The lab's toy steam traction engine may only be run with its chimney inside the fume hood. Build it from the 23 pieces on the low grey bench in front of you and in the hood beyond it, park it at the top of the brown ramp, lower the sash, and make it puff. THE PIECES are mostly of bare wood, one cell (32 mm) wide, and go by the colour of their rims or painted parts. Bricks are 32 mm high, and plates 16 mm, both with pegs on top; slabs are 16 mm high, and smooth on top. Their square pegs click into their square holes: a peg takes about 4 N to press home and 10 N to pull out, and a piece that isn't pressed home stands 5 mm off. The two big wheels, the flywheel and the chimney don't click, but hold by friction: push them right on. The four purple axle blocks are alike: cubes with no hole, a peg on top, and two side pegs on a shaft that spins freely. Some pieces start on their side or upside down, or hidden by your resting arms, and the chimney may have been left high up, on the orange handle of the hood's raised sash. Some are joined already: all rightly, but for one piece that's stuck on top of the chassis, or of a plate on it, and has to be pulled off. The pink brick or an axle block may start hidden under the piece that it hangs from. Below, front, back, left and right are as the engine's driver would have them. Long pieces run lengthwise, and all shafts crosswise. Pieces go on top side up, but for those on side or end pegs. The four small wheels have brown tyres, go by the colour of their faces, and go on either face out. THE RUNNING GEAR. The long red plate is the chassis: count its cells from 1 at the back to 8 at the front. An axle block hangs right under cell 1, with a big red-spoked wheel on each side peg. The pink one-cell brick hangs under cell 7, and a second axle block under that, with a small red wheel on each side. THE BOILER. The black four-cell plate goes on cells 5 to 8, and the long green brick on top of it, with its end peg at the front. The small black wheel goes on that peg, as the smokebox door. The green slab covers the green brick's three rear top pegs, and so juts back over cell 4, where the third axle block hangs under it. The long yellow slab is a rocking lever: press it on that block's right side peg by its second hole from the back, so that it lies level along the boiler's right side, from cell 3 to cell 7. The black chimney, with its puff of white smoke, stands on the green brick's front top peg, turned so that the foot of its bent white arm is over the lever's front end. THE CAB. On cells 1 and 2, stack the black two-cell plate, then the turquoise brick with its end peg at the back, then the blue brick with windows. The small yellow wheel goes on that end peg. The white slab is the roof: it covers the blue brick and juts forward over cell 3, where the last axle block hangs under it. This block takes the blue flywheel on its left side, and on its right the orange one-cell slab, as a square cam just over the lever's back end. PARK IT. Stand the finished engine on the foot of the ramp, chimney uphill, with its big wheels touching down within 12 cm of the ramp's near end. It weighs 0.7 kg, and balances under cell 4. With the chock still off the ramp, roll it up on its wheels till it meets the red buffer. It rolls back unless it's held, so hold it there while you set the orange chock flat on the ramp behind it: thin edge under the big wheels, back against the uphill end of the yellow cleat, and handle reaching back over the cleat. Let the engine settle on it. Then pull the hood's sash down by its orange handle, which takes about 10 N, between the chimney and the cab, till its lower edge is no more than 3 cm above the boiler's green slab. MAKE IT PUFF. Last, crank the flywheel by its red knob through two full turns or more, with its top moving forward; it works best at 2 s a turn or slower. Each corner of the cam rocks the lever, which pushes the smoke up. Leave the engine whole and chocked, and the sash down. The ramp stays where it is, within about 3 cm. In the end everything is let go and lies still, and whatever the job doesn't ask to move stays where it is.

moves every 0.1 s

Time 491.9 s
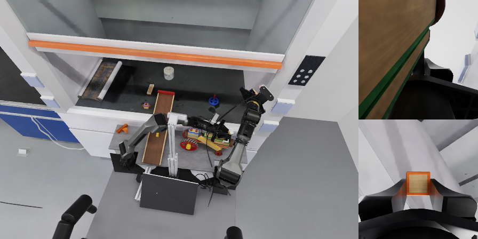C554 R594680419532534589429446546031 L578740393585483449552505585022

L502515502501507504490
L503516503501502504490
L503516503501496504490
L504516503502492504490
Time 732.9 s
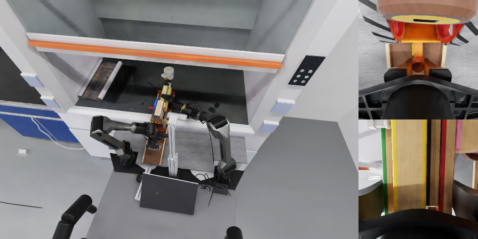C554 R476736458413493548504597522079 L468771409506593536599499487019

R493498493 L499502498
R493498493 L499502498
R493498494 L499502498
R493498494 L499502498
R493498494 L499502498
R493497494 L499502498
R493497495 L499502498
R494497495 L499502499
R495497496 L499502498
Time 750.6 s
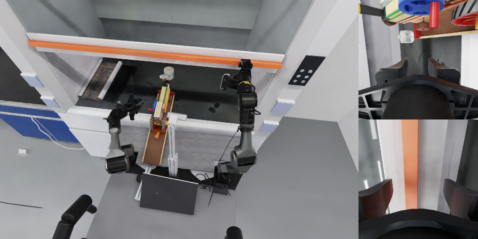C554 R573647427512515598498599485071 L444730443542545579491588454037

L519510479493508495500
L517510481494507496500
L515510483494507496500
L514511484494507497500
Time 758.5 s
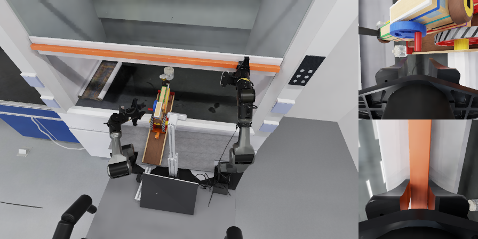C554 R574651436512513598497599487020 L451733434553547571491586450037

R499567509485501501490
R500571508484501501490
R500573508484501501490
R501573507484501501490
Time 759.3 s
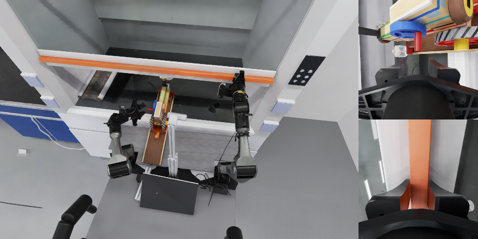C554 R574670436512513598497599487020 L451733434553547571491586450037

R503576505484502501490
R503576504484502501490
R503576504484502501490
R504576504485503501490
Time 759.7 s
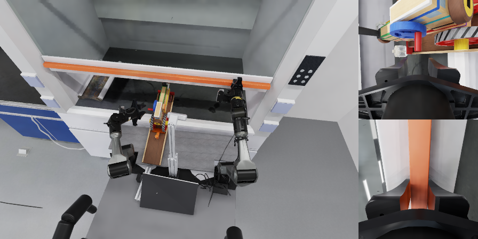C554 R574680436511513599497599487020 L451733434553547571491586450037

R504576503485503501490
R505576503485503501490
R505575502485503501490
R506574502486504501490
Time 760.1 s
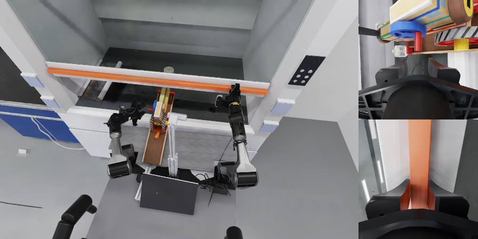C554 R574690436511513599497599487020 L451733434553547571491586450037

R506572502486504501490
R507571502487504501490
R507567501488504501490
R507563501488504501490
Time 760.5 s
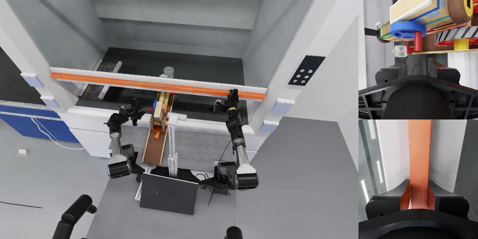C554 R574699436511513599497599487020 L451733434553547571491586450037

R507557501488504501490
R506552501489504500490
R506548502490504500490
R506544502491503501490
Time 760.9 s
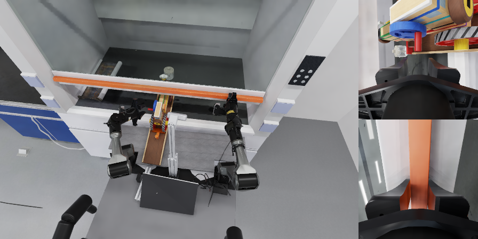C554 R574705436512514598497599487020 L451733434553547571491586450037

R506541502491503501490
R505539502491503500490
R505538502491503501490
R504537502491502501490
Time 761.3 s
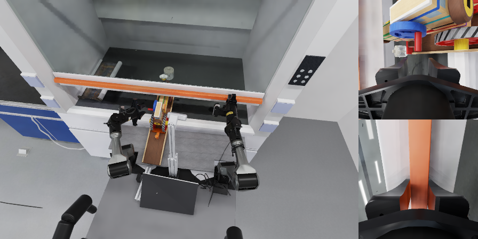C554 R574708436512514598497599486020 L451733434553547571491586450037

R504536502491502500490
R504535502491502500490
R502524501495501500490
R501512500498501500490
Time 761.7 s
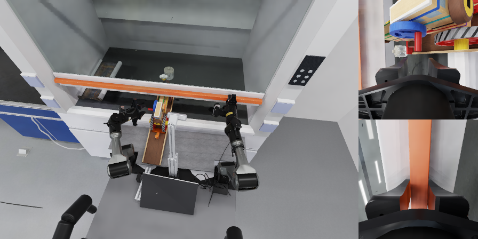C554 R574708436511513598497599487020 L451733434553547571491586450037

R500505499499500500490
R500499499501500500490
hold
hold
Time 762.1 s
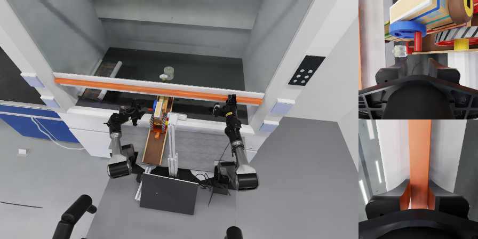C554 R574708436511513598497599487020 L451733434553547571491586450037

hold
hold
hold
hold
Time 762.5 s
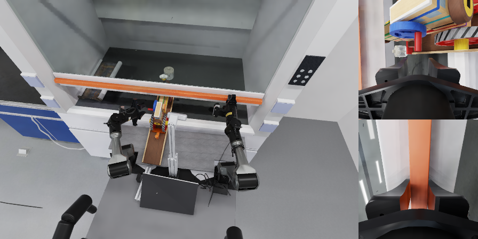C554 R574708436512513599497599487020 L451733434553547571491586450037

hold
hold
R500501499499500500537 L505500500502502499500
R499501499500499500537 L510500499503504497500
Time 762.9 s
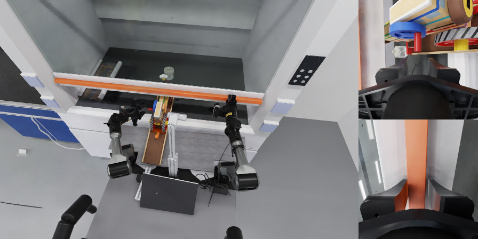C554 R574710436512515598498599486037 L451733434554546571491586450037

R499499492500499499529 L513500499505505496500
R500490486502499500509 L514499500506505496500
R502488480 L513499501507505496500
R503488475503499501500 L512498501506505496500
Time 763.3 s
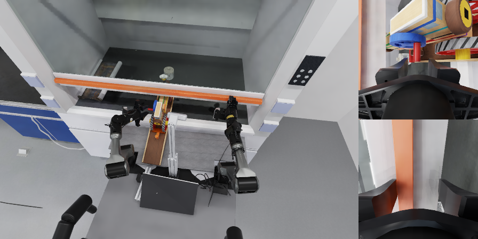C554 R575712432513518598498598482056 L456733434560540569492589456037

R500489481504499501500 L509498500505504498500
R500489485504498500500 L507498500503503498500
R501488487505498500500 L506499499503503499500
R500481488507496499500 L506499499502503499500
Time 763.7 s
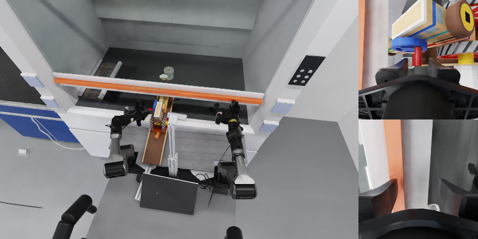C554 R578715426516522596497598479057 L458733434563536569492591459037

R498478490508495500500 L506499499502502499500
R497477493509495500500 L505499499
R498476495510496503500 L504499499501502499500
R501475495511498507500 L504499499
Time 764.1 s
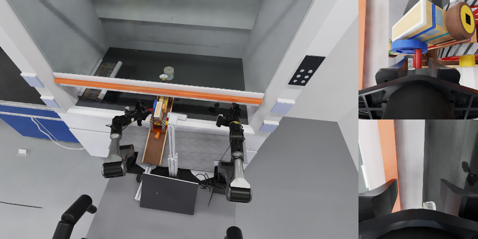C554 R579717423514525596496597476057 L459733434564535569493592461037

R503474495512499509500 L504499498501502498500
R504473496512499509500 L504500498
R504472498512500505500 L504500498
R504472500512500502500 L503499498
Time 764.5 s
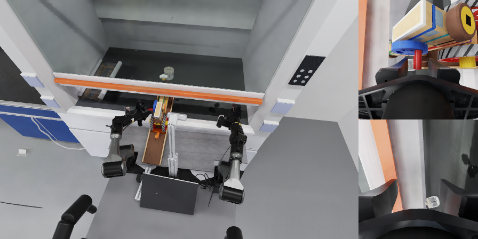C554 R578717422509525596489596476057 L459733434564534569494592461037

R505472501512501501500 L503499498
R506474500511503501500 L503499498
R507475500511503501500 L503499498
R507475500511503501500 L502499499
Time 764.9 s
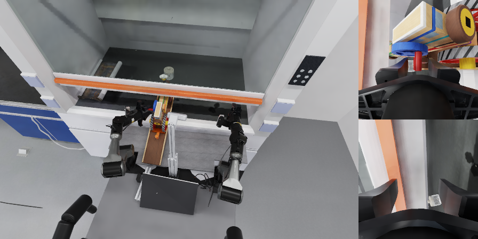C554 R578715422509522597488597479057 L460733434565533568494592461037

R507477500509503501500
R506482500507502500500
R504488500505501500500
R502494500
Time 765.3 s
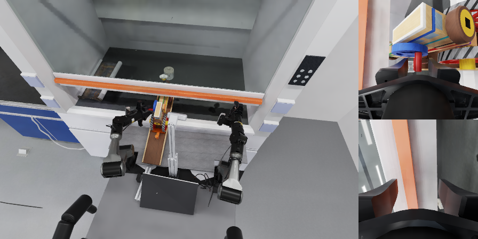C554 R579710422511516598487598486057 L460733434565533568493592461037

R501497500
hold
hold
hold
R499500500 L500500500501501500472
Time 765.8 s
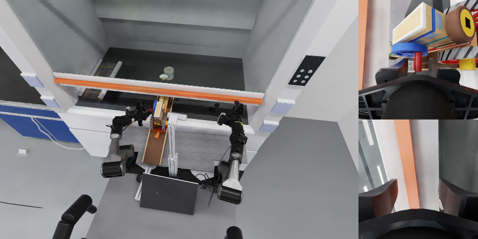C554 R579710422512515598487598486057 L460733434565533568493592461030

L499500500501501500472
L500500499500501500485
hold
hold
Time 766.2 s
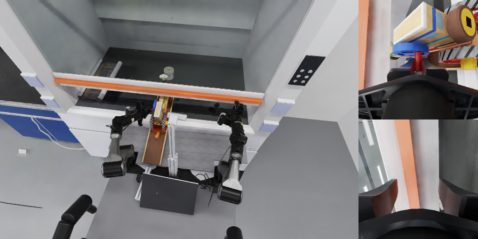C554 R579710422512515598487598486057 L460733434565533568493592462012

hold
L500501499499500500505
hold
hold
hold
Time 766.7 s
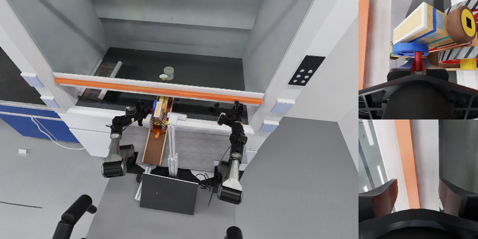C554 R579710422512515598487598486057 L460733434566533568494592462012

L501497499
L502494498
L501491499
L501488499
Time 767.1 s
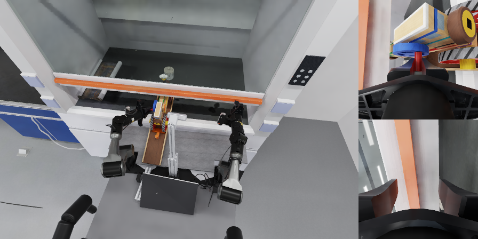C554 R579710422512515598487598486057 L460733434565534568494591460012

L501486500
L501485501503500501500
L501485503503500501500
L501485504
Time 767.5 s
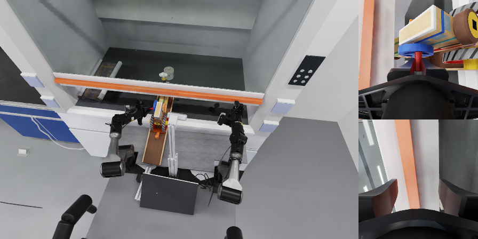C554 R579710422512515598487598486057 L460730434565535568493591460012

L501489503
L501493502
L501494501
L501494501
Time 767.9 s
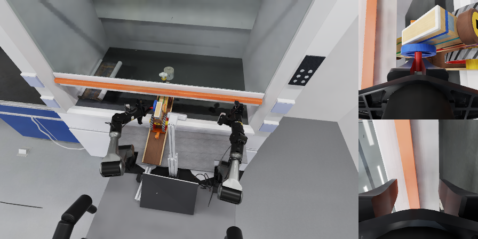C554 R579710422512515598487598486057 L460729434565535568493591460012

L501494501
L501495501
L501495501
L500496500
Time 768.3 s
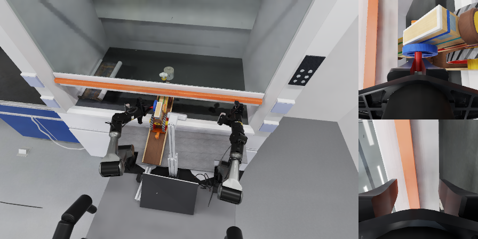C554 R579710422512515598487598486057 L460728434565534568493592461012

L500497500
hold
hold
hold
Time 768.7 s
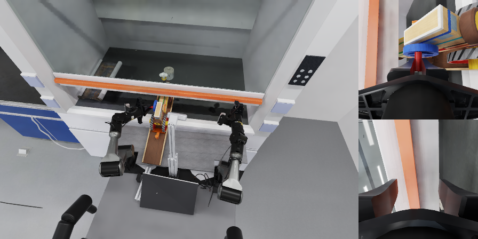C554 R579710422512515598487598486057 L460728435565534568493592461012

L501497502
L501495503
L501493507
L502492510
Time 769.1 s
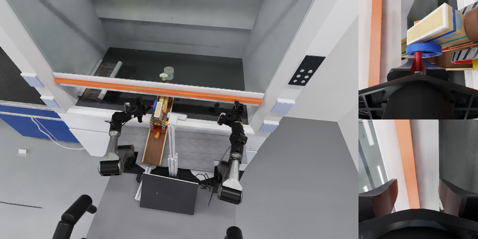C554 R579710422512515598487598486057 L461726436565534568492592462012

L502493514
L502494517
L502498519
L502501520
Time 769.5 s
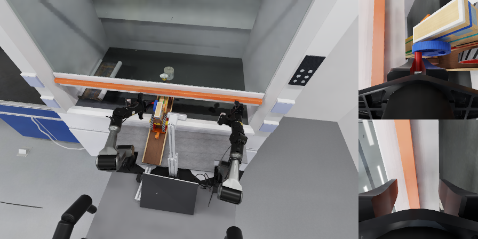C554 R579710422512515598487598486057 L462725441566534567491592461012

L502507519
L501511518
L500515514
L499518510
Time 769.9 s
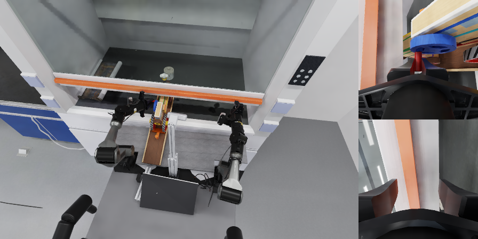C554 R579710422512515598487598486057 L463728446566534567492592461012

L498521505
L498521501
L497520496
L497521492499499499500
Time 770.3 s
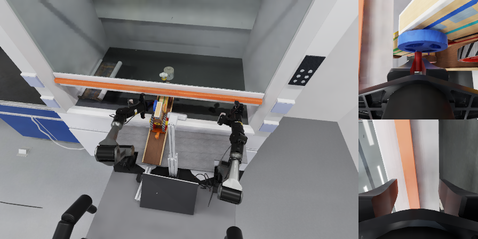C554 R579710422512515598487598486057 L462733447565533568493592462012

L496520487
L496517483
L496512479
L497508477
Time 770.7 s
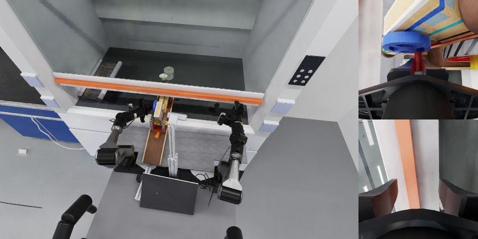C554 R579710422512515598487598486057 L461738443565534569494592461012

L497501477
L498496477
L498491479
L499487481
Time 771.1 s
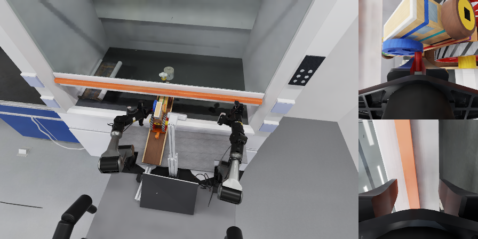C554 R579710422512515598487598486057 L460737436565534568492592461012

L500483487
L500480491
L500480497
L501481500
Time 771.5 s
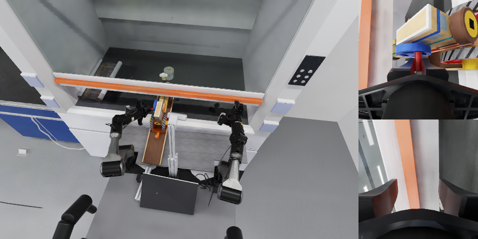C554 R579710422512515598487598486057 L460730434565533568493592462012

L501483506
L502485509
L502489512
L503493516
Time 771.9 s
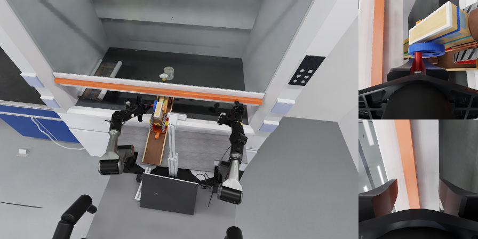C554 R579710422512515598487598486057 L461725437566533568492592462012

L503496518
L502499520
L502503519
L502507519
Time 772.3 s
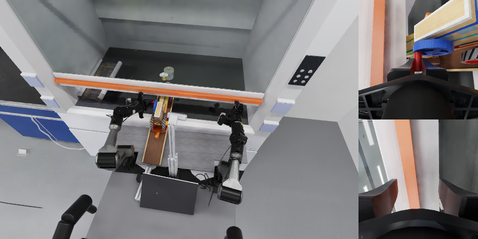C554 R579710422512515598487598486057 L462725443566534567492592462012

L501512516
L501515514
L500519509
L499520505
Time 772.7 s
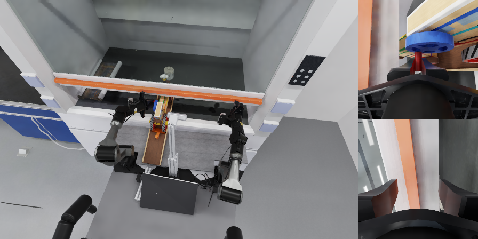C554 R579710422512515598487598486057 L463730447566534567492592461012

L497519499
L497520495
L496521490
L496520486
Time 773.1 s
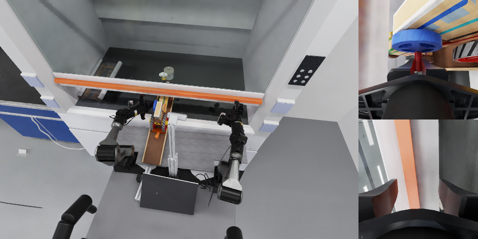C554 R579710422512515598487598486057 L462735446565533568494592461012

L496515482
L497512479
L497506477
L497501476
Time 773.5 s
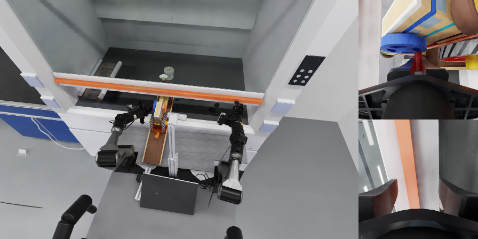C554 R579710422512515598487598486057 L461738441565534569493592461012

L497495477
L498490479
L499485483
L499483487
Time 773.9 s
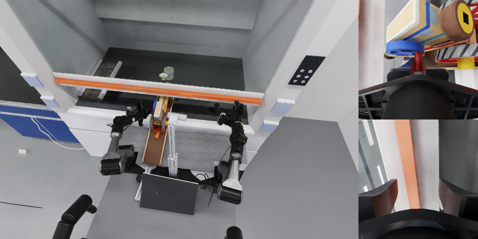C554 R579710422512515598487598486057 L460735435565534568492592461012

L500481492
L501481496
L501482502
L501482506
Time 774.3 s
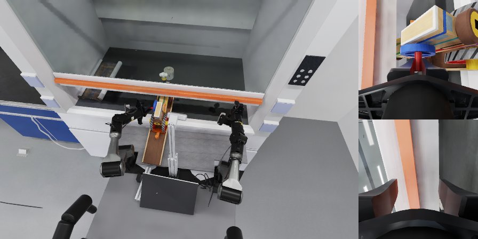C554 R579710422512515598487598486057 L460728434565533568493592462012

L502487509
L502491511
L502495512
L501496511
